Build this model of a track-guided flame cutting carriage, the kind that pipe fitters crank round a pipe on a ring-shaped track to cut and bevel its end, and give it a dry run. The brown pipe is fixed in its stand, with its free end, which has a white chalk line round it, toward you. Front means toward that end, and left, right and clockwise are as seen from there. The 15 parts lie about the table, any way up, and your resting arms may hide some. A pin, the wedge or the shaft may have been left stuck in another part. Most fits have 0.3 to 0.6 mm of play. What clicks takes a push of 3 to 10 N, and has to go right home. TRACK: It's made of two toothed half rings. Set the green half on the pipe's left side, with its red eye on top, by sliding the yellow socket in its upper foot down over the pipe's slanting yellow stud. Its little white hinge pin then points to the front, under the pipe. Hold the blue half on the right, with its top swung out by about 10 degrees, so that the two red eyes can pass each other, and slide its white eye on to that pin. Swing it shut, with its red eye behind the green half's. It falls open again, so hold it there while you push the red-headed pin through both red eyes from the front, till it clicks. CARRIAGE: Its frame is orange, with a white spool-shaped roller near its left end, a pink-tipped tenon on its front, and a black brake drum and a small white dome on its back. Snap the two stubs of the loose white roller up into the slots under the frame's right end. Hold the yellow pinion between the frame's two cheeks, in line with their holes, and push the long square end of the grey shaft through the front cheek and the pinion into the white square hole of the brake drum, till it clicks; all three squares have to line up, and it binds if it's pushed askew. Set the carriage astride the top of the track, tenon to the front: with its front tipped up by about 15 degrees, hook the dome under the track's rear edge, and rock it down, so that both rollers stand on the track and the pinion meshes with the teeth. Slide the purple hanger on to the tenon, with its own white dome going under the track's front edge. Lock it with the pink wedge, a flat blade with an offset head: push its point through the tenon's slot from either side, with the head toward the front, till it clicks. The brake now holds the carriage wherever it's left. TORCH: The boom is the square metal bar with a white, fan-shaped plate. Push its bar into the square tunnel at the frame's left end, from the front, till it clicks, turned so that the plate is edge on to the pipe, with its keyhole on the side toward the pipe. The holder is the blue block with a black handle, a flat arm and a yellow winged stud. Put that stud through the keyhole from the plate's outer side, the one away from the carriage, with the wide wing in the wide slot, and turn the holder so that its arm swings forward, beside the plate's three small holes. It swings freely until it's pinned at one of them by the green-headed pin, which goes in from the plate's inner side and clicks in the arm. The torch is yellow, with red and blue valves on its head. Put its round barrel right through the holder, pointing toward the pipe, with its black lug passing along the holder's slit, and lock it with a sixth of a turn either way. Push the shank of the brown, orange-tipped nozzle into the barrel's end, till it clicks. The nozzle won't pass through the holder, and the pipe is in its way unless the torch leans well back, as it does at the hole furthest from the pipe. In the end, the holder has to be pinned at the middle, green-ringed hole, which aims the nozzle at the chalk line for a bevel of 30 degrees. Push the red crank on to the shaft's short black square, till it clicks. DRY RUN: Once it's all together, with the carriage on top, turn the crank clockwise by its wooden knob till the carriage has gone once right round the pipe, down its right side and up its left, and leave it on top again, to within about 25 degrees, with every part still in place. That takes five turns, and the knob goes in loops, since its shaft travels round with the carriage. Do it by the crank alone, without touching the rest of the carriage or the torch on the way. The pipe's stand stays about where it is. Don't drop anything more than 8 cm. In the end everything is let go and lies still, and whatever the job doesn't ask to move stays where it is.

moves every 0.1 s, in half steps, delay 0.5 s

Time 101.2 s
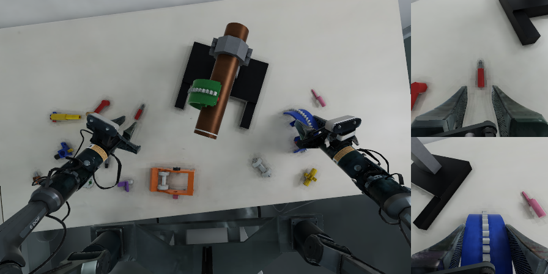C588 R575662266468567567595523523056 L438668267532570564588503453038

L503512508
L506522514501500499500
L506518514
L508512520
L510506524
L508502523
